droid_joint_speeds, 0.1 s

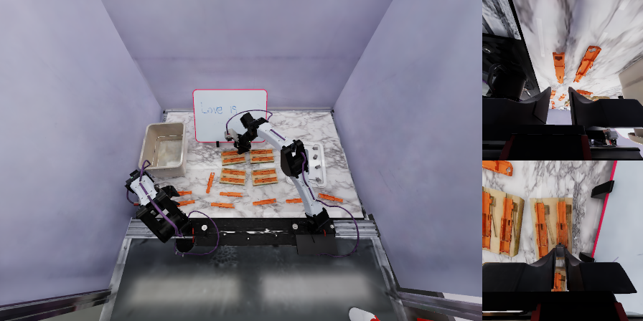R joints 33 143 128 -57 -34 -60, 415 46 43, -9 61 -79, 99 14 -1, 19. L joints 45 69 40 -67 9 -55, 123 353 64, 2 -18 -98, 98 17 -2, 41. Camera -169 40 957, 49 0 -87, -1 -100 0

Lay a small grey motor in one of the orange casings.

[-0.02, -0.02, -0.04, 0.00, -0.01, -0.02, 1.00, 0.00, 0.00, 0.00, 0.00, 0.00, 0.00, 0.52]
